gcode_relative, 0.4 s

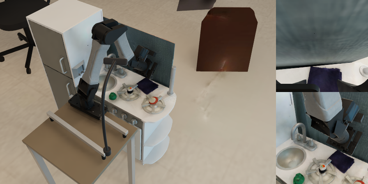R 411 -99 76, 72 -12 -69, -15 -99 1, 73. Camera -579 -632 1077, 60 36 -71, 51 -86 0

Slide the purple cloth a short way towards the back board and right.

G91 G1 X1.2 Y-1.5 Z-14.8 A0.0 B0.2 C-0.4 S73.3
